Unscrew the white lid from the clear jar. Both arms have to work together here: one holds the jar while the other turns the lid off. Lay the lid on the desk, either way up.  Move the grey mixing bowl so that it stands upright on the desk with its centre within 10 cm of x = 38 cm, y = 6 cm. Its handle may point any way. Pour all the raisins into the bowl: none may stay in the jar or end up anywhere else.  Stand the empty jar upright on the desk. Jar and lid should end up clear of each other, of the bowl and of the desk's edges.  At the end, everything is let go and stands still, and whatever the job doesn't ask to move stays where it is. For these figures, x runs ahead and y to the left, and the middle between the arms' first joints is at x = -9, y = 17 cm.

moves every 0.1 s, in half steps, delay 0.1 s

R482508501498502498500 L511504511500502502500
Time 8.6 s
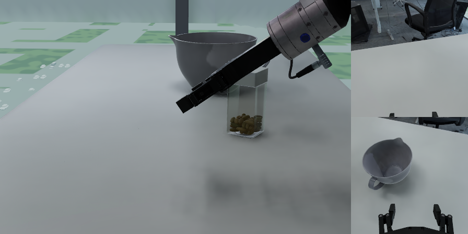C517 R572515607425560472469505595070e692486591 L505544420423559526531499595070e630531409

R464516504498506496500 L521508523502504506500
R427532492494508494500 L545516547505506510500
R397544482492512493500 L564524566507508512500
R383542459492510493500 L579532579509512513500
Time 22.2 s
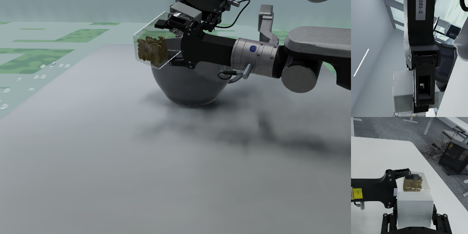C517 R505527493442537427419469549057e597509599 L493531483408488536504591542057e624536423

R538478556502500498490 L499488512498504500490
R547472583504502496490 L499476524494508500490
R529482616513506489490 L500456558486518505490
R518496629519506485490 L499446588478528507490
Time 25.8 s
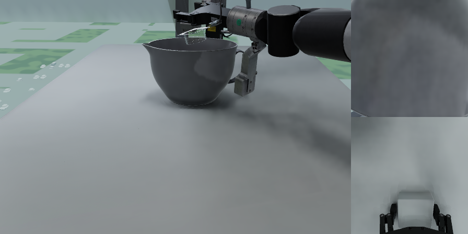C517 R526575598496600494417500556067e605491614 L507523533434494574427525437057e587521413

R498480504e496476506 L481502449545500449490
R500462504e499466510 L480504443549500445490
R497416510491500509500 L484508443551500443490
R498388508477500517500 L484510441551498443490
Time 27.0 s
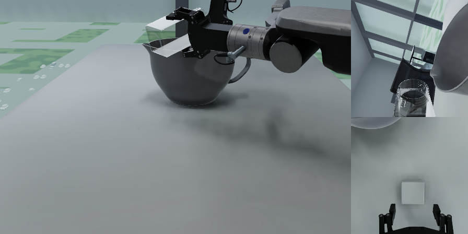C517 R527553599485596478418500557069e615480621 L500531499423499564523592530057e611529407

Re498484502 L513540449555484447490
R498494504 L515542449553482447490
L517546447553480447490
R502502498 L517544447555480447490
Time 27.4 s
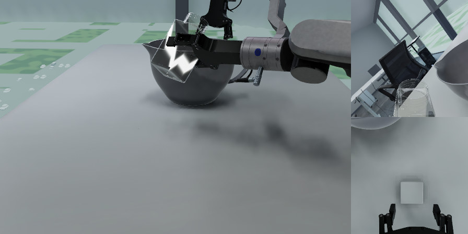C517 R526553599485596478417500557069e615479621 L502539488417508555549557566057e623532409

L515556449551482449490
L513566451549482451490
L510584463536486464490
L509594475521490479490
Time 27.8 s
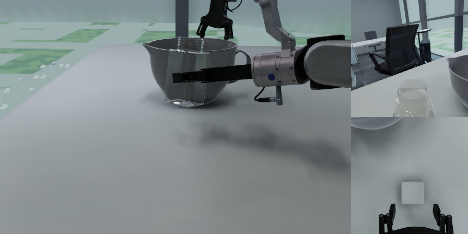C517 R527553599485596478417500557069e615479621 L505551479415519549552510585057e633533414

L505574488509494489490
Re498486502 L502548494
Re498486502 L500522498
R498496504 L500508500
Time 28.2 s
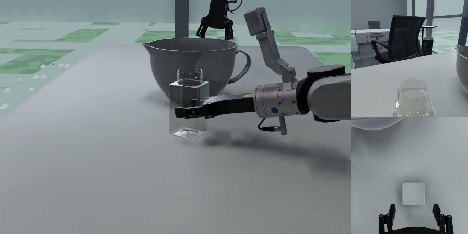C517 R527553599485596478417501556069e615478621 L505564476415521548549500587057e635534417

hold
R504504498
hold
hold
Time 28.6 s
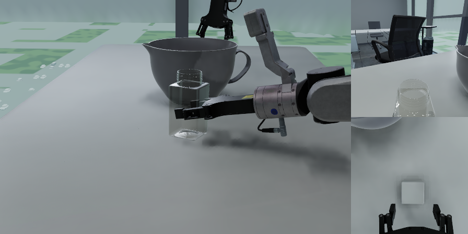C517 R527553599485596478418500557069e615477621 L505564476415521548549501587057e634534418

hold
hold
hold
L502502500500500498514
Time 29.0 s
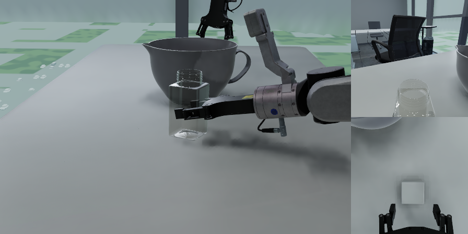C517 R527553599485596478418500557069e615477621 L505564476415521548549501587057e634534418

L502502500500500498514
L500500500500500500512
L500496500
hold
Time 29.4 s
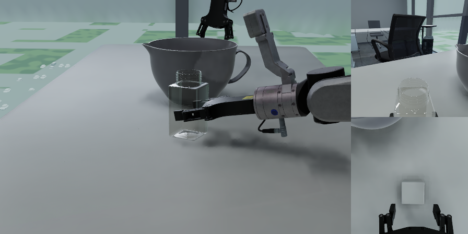C517 R527553599485596478418500557069e615477621 L505564476415522548549500587069e635534418

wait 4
L515490491
L533482482
L566468462
L589456446
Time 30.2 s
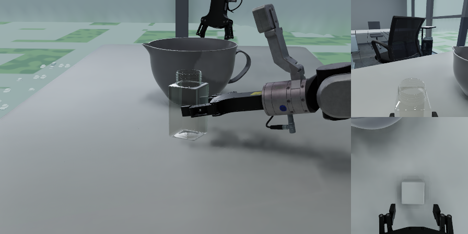C517 R527553599485596478418500557069e615477621 L511561474415521548549500587069e640532415

L575466455
L552478469
L525490484
L508500496
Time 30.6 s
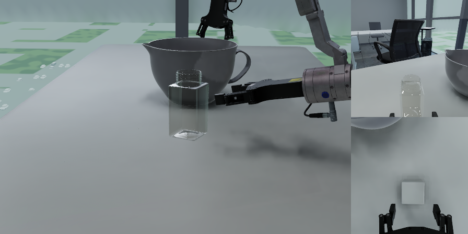C517 R527553599485596478418500557069e615477621 L523554466415522548549500587069e652525408

L502500500
hold
hold
hold
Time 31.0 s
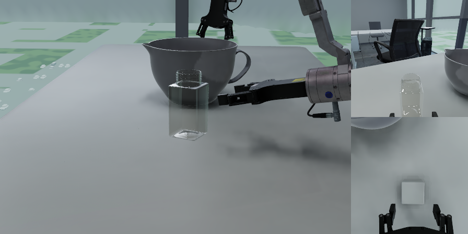C517 R527553599485596478418500557069e615477621 L524554466415522548549500587069e653525408

hold
hold
hold
hold
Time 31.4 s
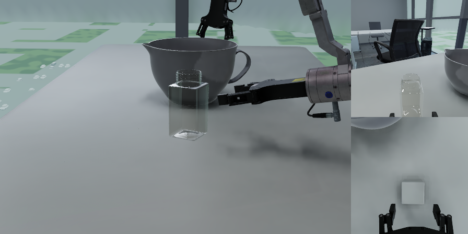C517 R527553599485596478418500557069e615477621 L524554466415522548549500587069e653525408

hold
hold
hold
hold
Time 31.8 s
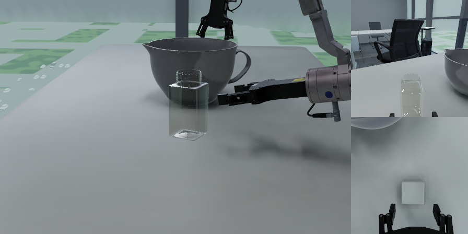C517 R527553599485596478418500557069e615477621 L524554466415522548549500587069e653525407

done
